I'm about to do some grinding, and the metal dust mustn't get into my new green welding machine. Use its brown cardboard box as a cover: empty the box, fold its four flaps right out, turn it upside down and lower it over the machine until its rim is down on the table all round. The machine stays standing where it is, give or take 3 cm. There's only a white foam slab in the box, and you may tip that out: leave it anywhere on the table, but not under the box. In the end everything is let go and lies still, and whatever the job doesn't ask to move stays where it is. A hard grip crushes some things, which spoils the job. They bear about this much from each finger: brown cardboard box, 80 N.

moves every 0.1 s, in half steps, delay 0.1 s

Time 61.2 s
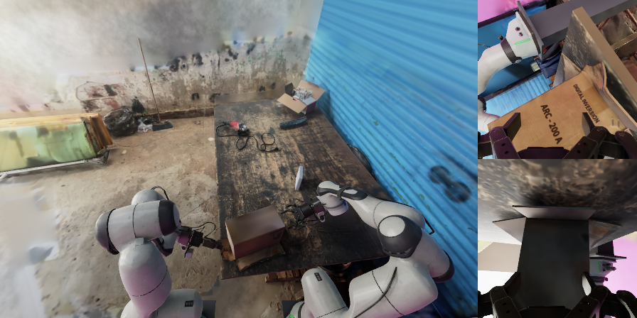C545 R561757375414543475531507405088e629648301 L477760342595527483484587547088e428630312

R552338528501494493500e470446452 L452328489498504506500
R540374523501496493500 L461366491499502507500
R529420519500498494500 L474412491499502507500
R515462513 L483458489498502506500
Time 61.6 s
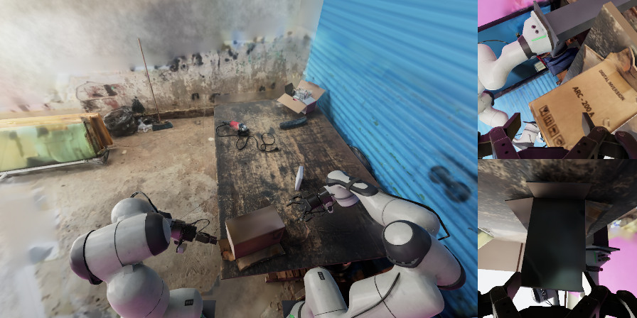C545 R567739377415545473534508406088e626642295 L473740342595527483484586549088e428622295

R504478514 L488482490493504505500
R501482514 L485494496493504505500
R501482514 L484494500493504505500
R503482515 L485492506496504505500
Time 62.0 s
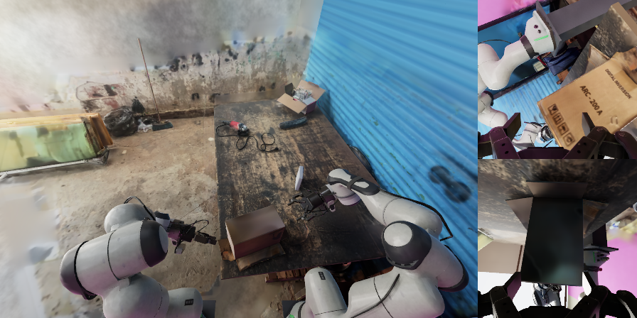C545 R568737377416547473534507406088e625640294 L472738340595528483483586548088e429620289

R501486517 L488492508
R501490514 L492490509
R499496510 L498492506
R499500504 L502496501
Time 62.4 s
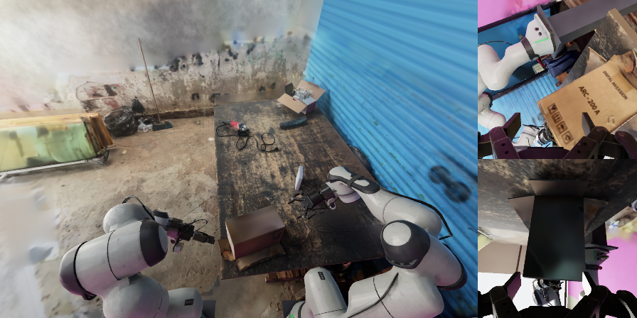C545 R568735379416547472534506406088e625640295 L470737341594529482482586547088e429620289

hold
R501504498 L503500497
R501504498 L503500497
R501504498
